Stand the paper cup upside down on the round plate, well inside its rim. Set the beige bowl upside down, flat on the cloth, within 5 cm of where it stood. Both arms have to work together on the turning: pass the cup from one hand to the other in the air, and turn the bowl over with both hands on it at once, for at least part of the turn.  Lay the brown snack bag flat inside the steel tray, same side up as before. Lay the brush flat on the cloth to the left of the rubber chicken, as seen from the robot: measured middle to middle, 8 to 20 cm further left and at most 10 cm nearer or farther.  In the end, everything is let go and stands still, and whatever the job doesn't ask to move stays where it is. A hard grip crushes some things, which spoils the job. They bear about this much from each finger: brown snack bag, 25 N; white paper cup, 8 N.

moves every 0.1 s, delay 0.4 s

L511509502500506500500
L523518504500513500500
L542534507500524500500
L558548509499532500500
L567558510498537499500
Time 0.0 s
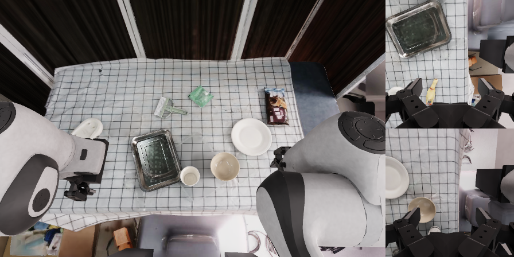C567 R557649273501600495498495400085e554560158 L435647278499600499495499400085e429561161

L571563510497539499500
L571564511497540499500
L570563512497540499500
L570562512497540499500
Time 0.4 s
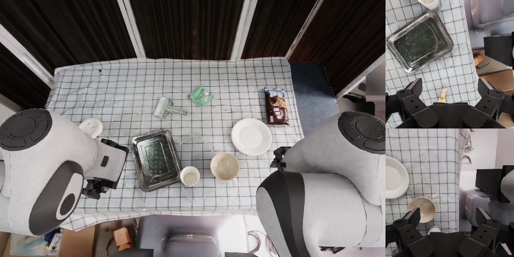C567 R557649273501600495498495400085e554560158 L445653280499600502473501404085e427559166

L571561513497540499500
L572560514496540499500
L573560516496540500500
L564553515497534500500
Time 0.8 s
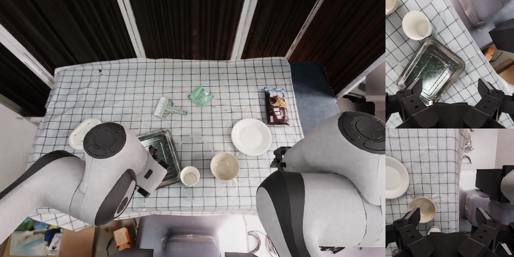C567 R557649273501600495498495400085e554560158 L466670283499600502437501422085e428554183

L554547514497529500500
L533532512498519501500
L516518509499512501500
L505507507500506501500
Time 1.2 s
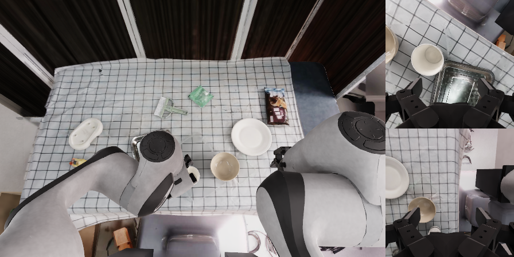C567 R557649273501600495498495400085e554560158 L486686285500600501412501453085e436553203

L501501505501504500500
L499500503501503500500
L498500502501503500500
L498500502
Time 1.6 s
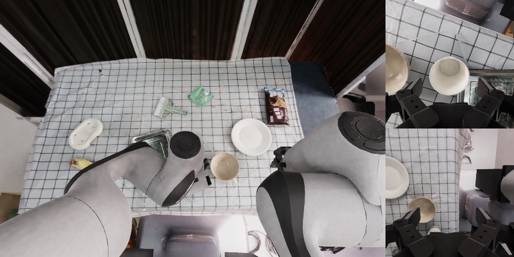C567 R557649273501600495498495400085e554560158 L497696287500600499405500469085e444556217

L498501501
L498501501
hold
hold
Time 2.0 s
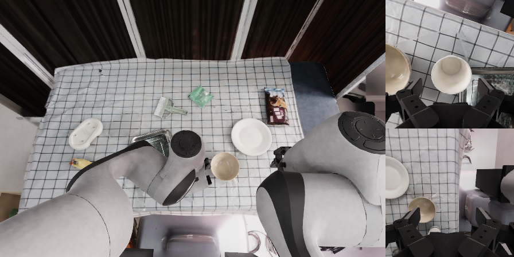C567 R557649273501600495498495400085e554560158 L497696288500600499404500471085e445556218

hold
hold
hold
hold
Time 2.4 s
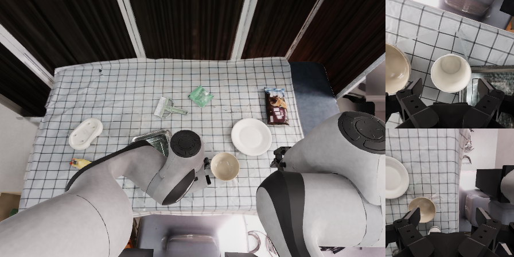C567 R557649273501600495498495400085e554560158 L497696288500600500404500472085e444556218

hold
hold
hold
hold
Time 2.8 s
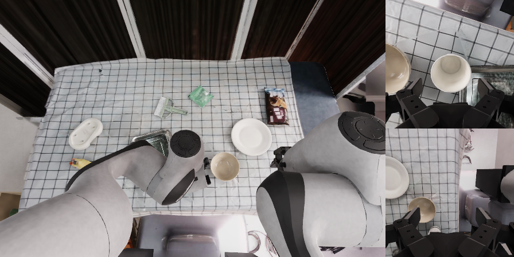C567 R557649273501600495498495400085e554560158 L497696288500600500404500472085e444556218

hold
L500505498
L501511496
L501520495
L501528495
L501533497
L502535499
L502531501
L501526502
L501516503
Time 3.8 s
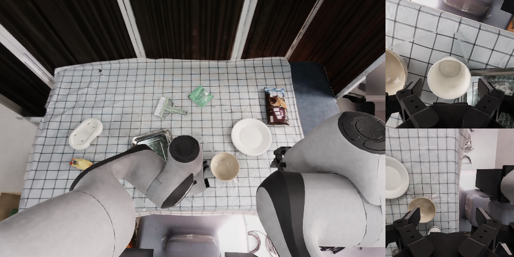C567 R557649273501600495498495400085e554560158 L497699287501600500404501473085e445556220

L501508505
L501502506
L501500507
L501500507500497501481
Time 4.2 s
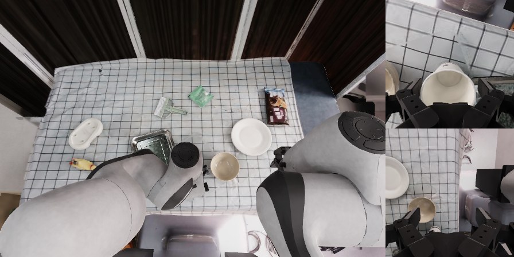C567 R557649273501600495498495400085e554560158 L497709285501600500403501474085e449559227

L501500506500497501481
L501500505500498501484
L501501502
L501502500
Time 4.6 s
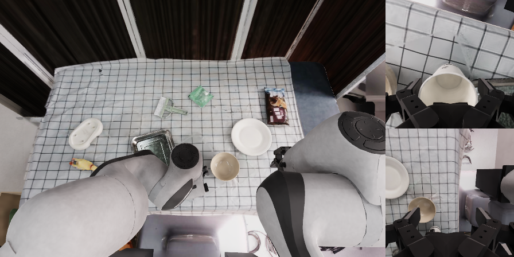C567 R557649273501600495498495400085e554560158 L497710285501600499403501474084e449560228

L501502498
L501501498
L500500497
L500500498
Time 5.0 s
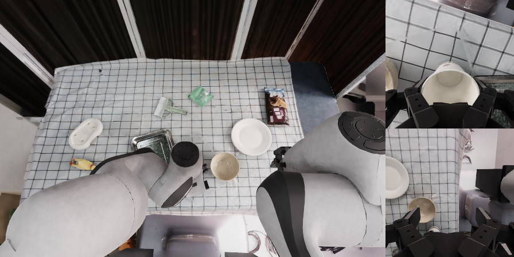C567 R557649273501600495498495400085e554560158 L497710287501600500404501472066e449560229

L500500498
hold
L500491499
L500481500
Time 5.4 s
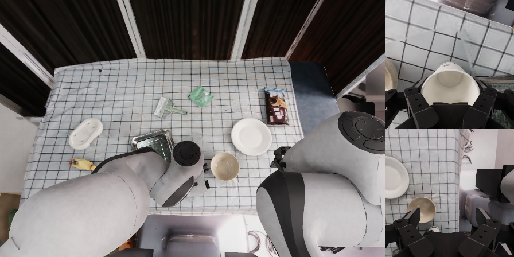C567 R557649273501600495498495400085e554560158 L497710287500600500404500472066e450561229

L506466505497499495500
L512451511495498489500
L518448516491497477500
L519451519488497469500
R497507508498503507500 L519460523487496463500
R494513516496505513500 L521468526486496461500
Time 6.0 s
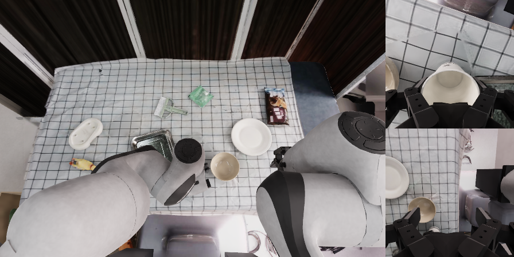C567 R557649273501600495498495400085e554560158 L498708287501600497404500470066e449560228

R488526530493510525500 L525472529486495461500
R485536542490512533500 L529475532486495461500
R483544552487514538500 L533478534486494460500
R484549558485514539500 L534480536486494459500
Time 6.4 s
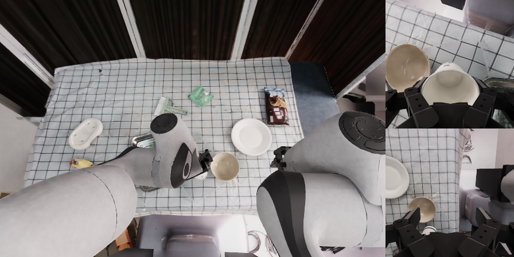C567 R557649273499600495497495400085e555560159 L505696292530594484410522463066e445558226

R484551561485514539500 L534480537486494459500
R484552562485513539500 L534480538486493459500
R483550559485513539500 L530481536489493463500
R482547557486513539500 L526483533491493468500
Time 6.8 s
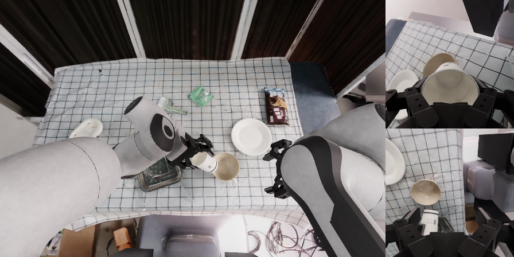C567 R552656281465593492487487402085e559555174 L513687298563573472425545451066e442561234

R478545548489509530500 L518487525496495478500
R474543537493506522500 L512489518500496486500
R469536523496503513500 L507489513503497491500
R464526512498501507500 L505488510504497493500
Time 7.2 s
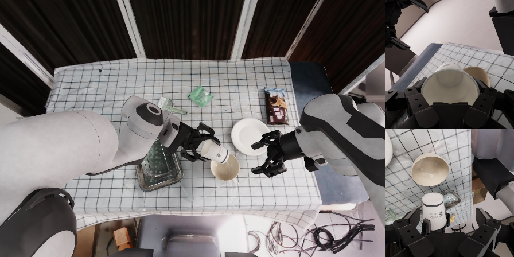C567 R546668296429569490481467408085e562554208 L521682305585540466447558437066e439570248

R467516506500500504500 L503487508505497494500
R471511504 L502489508505496494500
R482507503 L500492506504497496500
R490507501 L498495503503498498500
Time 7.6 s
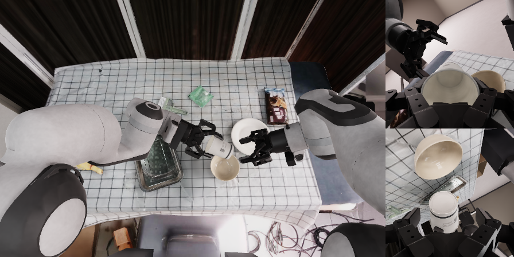C567 R539681306415551491482455412085e561562232 L524682308589529465454559433066e437575255

R495507500 L498498500
R497507499 L499499498
R497507499 L500500497
R497506499 L500500496
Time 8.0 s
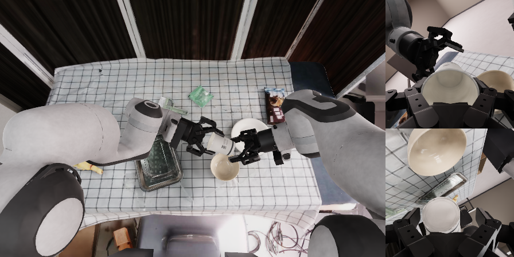C567 R531683307414550490484455412085e560564235 L525679311591526468459563434066e437575255

R498505499 L499500497
R498503500 L499500498
hold
hold
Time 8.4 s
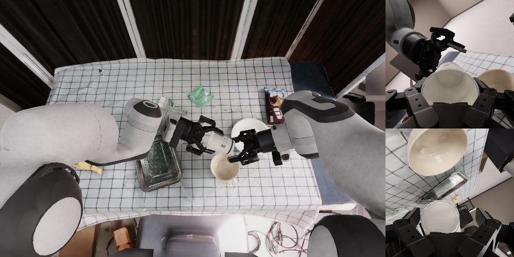C567 R531684307413549491483455412085e559564235 L525679311592525468460564435066e436575255

hold
hold
R501499501
R501499501
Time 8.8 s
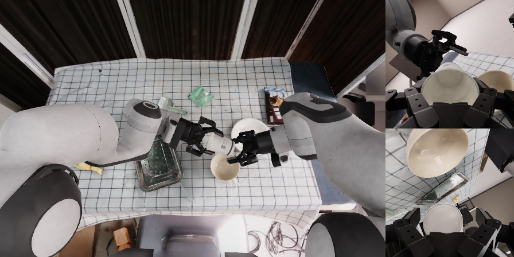C567 R530685307413549491483455412085e559564236 L525679310591525468460564435066e436575254

R501499501
R501499501
R501499501
R501499501
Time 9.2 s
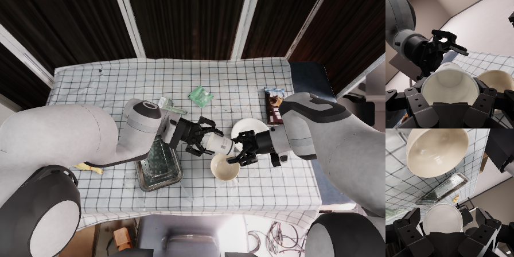C567 R530685307413549492483456412085e559564236 L525679310591526469459564435066e436575254

R501499501
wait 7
R498501500
R496503500
R492506501
R488510502
R487512502
R488513502
R492511501
R495508501
R497506502
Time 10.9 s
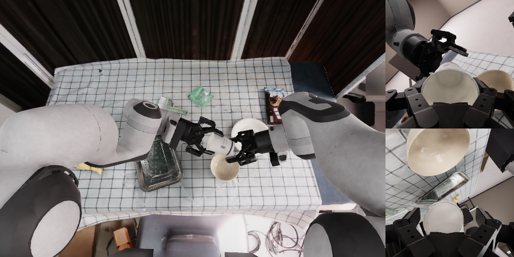C567 R529685307413549492483456412085e559564236 L525679310591526469459564435066e436575254

R498505502
R498504502500499500467
R499503501500499500467
R500502501500500500469
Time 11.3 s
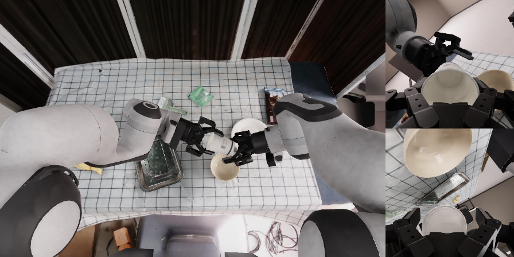C567 R527687307413549491484455412085e558565237 L525679310591526469459564435066e436575254

R501501501500500500484
hold
R502499500
R502499499
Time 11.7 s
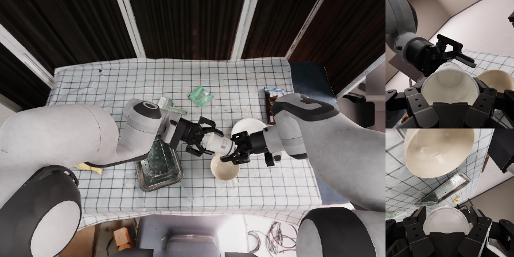C567 R526688308414549491484455412060e558565238 L525679310591526469459564435066e436575254

hold
hold
hold
hold
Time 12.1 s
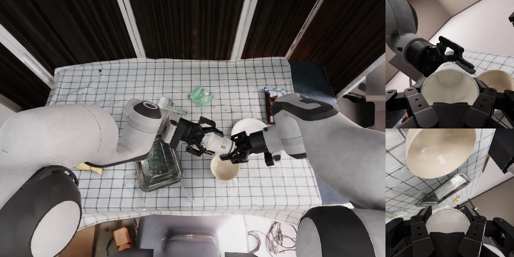C567 R526689308414549491484456412052e558566238 L525679310591526469459564435066e436575254

L499500501499500500519
L499500501499500500519
L492498503499500500516
L485495504500500499505
R498499498 L474492507
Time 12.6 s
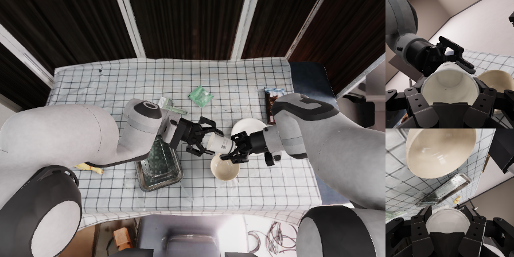C567 R526689308413549491484456412052e558566238 L525679310591526469459564435067e436575254

R498499498 L464488509
R503499501498499494500 L462487508
R508499504496499488500 L463487505
R518499509492499477500 L476489500500503501500
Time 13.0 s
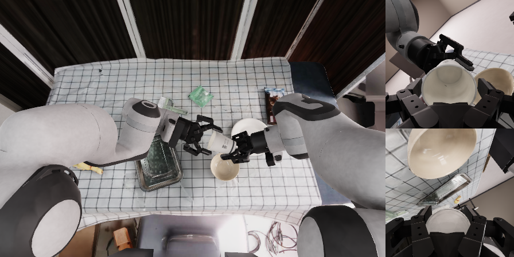C567 R527689308413549492483456412052e558566238 L523679312592526470460564434085e436575254

R525496513489499468500 L487492495500504501500
R529492517488500463500 L495493491500504501500
R531489518489501461500 L498494490500504501500
R532489518490501461500 L498495490500504502500
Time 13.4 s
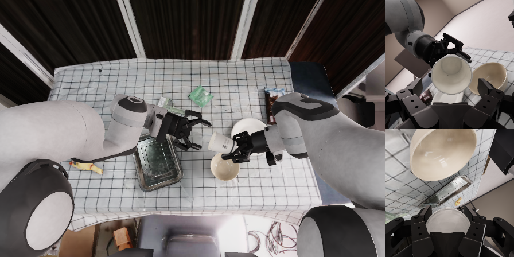C567 R528690309416553490481455413052e558565238 L513677317593525472462565434085e432575255

R533492517490501461500 L498495490500503502500
R534495517490502461500 L498495492
R535497519490502460500 L499494494
R535500521489502460500 L499496495
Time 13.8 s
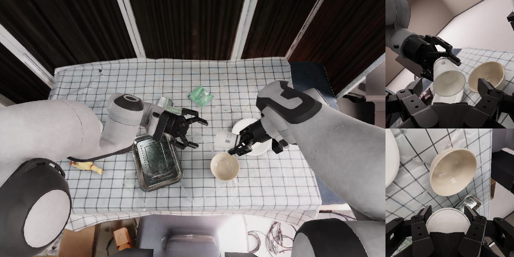C567 R537690313440577480467453418052e555564235 L512676317593524471462565434085e431575254

R536503522489501460500 L499498496
R536507524488501460500 L499500496
R537509525488501460500 L498502498
R538510526488501459500 L499502500
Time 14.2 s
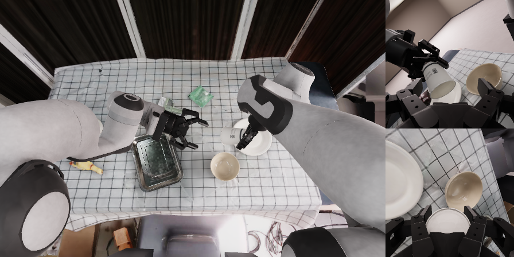C567 R547688316473591470450460423052e551564235 L511675316591526469460564435085e432574254

R538509527488501458500 L499501501
R536509527488500458500 L499501502
R533508527488500457500 L500500502
R528517525491500465500 L501501502
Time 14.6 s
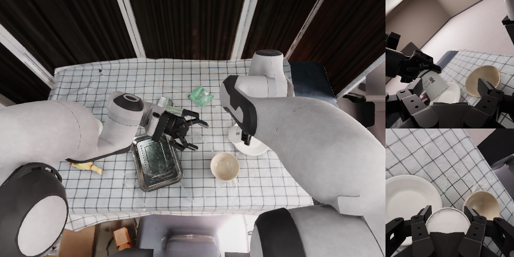C567 R557689320508590458437472428052e544570242 L511675314591526468459564435085e432573253

R524525524495500473500 L501501502
R518531520498499483500 L501501501
R514530514500499489500 L501501502
R509520511501500493500 L501501502
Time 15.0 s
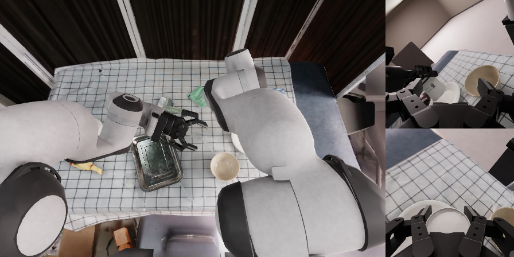C567 R567692324540574446429488431052e536583254 L511675315591526469459564434085e431573253

R506512510502500495500 L501501502
R505505511503500496500 L501501502
R504502510503500497500
R503500509503500497500
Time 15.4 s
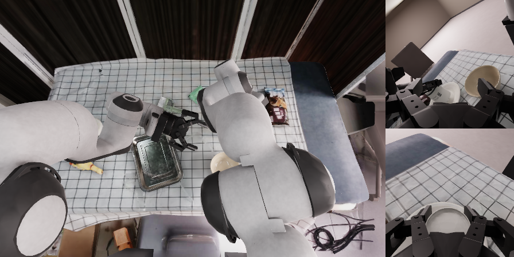C567 R571703326551564442428495431052e531596262 L511675315591526469459564434085e431573253

R503500509503500497500
R503500508503500497500
R503499508503500497500
R503499508503500498500
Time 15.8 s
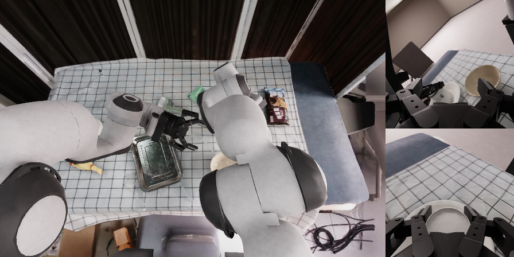C567 R572705327552563442428495431052e530600263 L511675315591526469459564434085e431573253

R503499508503500498500
R503499507503499498500
R503500505
R502500503
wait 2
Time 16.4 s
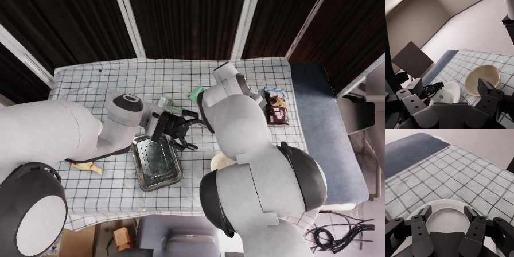C567 R572705328552564443428497431052e531600263 L511675315591526469459564435085e431573253

hold
hold
hold
R499499500500500500533 L501502500494498504460
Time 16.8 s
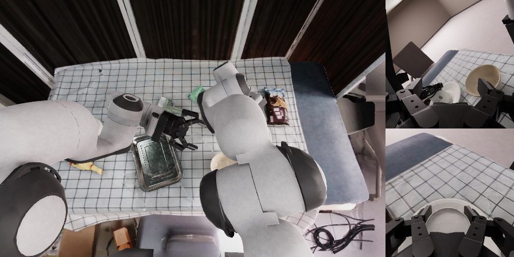C567 R572705329553564444428499431052e531600263 L511675315591526469459564435085e431573253

R499499500500500500533 L501504500488496509460
R499499500500500500532 L502506499478493517460
R499499499500500500519 L503508497471491523468
R495490503500500500506 L503508494467490528481
R491481508 L501506493466491531494
R483460516 L498504493466490532500
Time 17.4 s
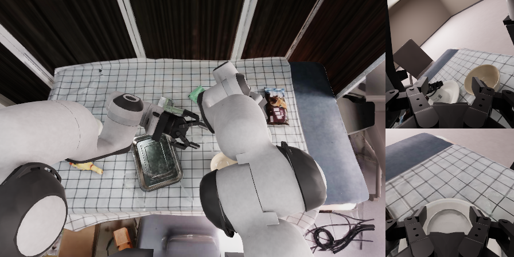C567 R572705329553564444428499430072e531600263 L511676315591528470459559430060e432573253

R477441521 L497503494466490532500
R488428507505500506500 L496504494466489532500
R503421490511500513500 L495505494465489532500
R519431471514500518500 L495506495465489532500
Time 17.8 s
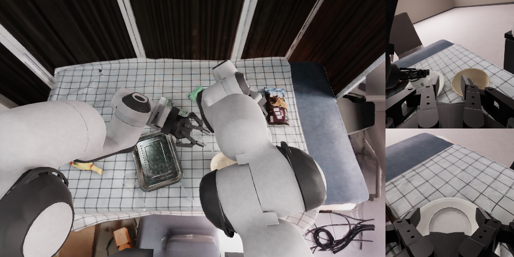C567 R571703331553564445428500430085e530600263 L514679315586539468457523413035e435572252

R527443454515500521500 L496507496465489532500
R520466453510499518500 L497508496465489531500
R508485458505499513500 L497510497464489531500
R498499469501498508500 L497512498468486532500
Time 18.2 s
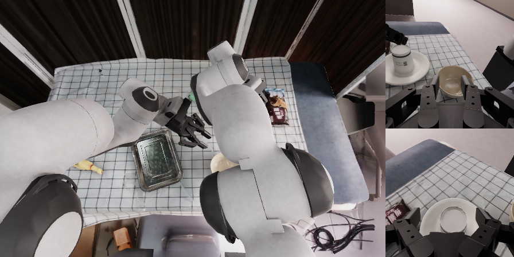C567 R568686337552569450428503431085e532593259 L514681314576551461466479408035e439572251

R494506481499497504500 L497514499472483534500
R494507488499497502500 L497513498476480537500
R495505491499497502500 L497510496479479538500
R497501493 L497509497481479539500
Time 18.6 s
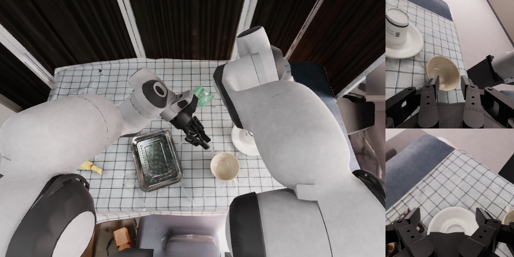C567 R575673329541581458426502432085e539574246 L515682312566557451489443418035e442574252

R499497494 L497508498483478540500
R501495496 L496508499483478540500
R501494497 L496508500483477540500
R500496499 L495509501483477540500
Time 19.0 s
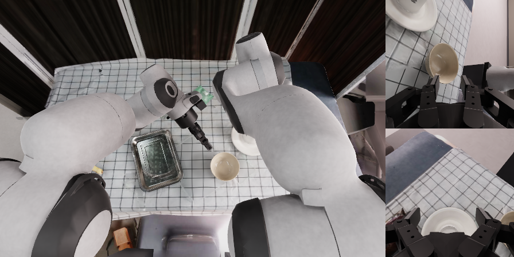C567 R574676327541581458428500431085e539572245 L516686312555565448526427437035e447576253

L495510500482478540500
L494510500482478540500
R501503501 L495510501482478541500
R501503501 L495509502484481536500
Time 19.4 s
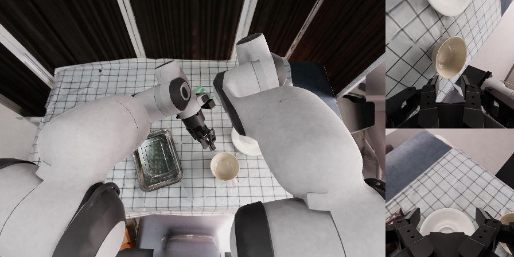C567 R574675326540581458428499430085e540571243 L517689310541574447564435459035e452576252

R501502501 L495508503487484531500
R501502502 L494505504492490522500
R501501502 L492502504495495515500
R501501502 L491499504497498510500
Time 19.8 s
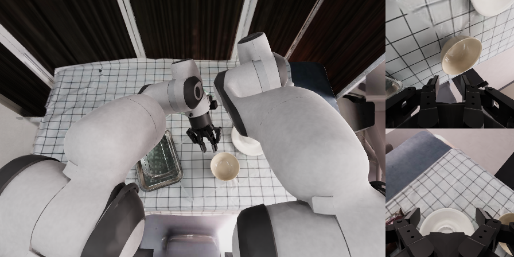C567 R574674325539582458428499430085e540570243 L517691309526576441590459487035e458580254

R500501502 L490496503498499508500
R500501502 L490495502499499507500
R500501502 L491496501499500506500
R500501502 L493496501500500505500
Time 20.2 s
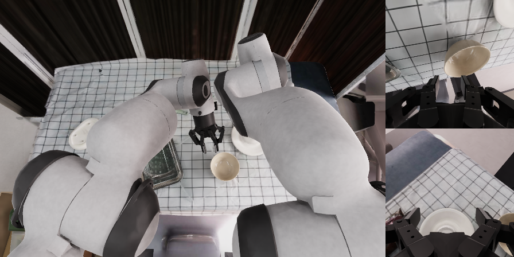C567 R574674325539582458428499430085e540570243 L518694309520575436597474500035e462586256

R501501502 L497498500500500503500
R501501502
R501501502
R500501502
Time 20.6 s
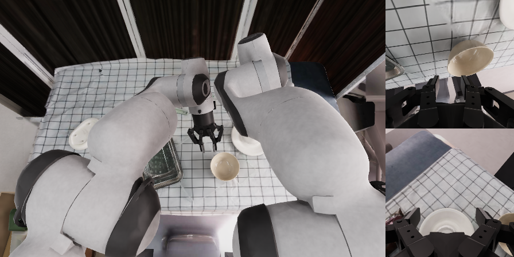C567 R574674325539582458428499430085e540570243 L516694310517575436598478500035e462586257

R500500502
R500499502
R500499502
hold
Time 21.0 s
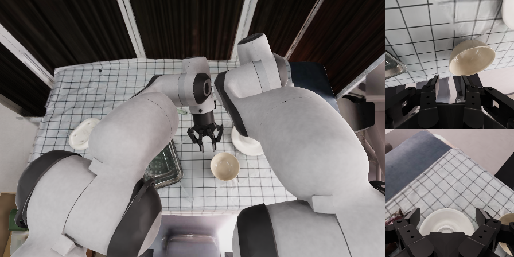C567 R574675325539582458428499430085e540570243 L516693310515575436598480500035e462586256

hold
hold
hold
hold
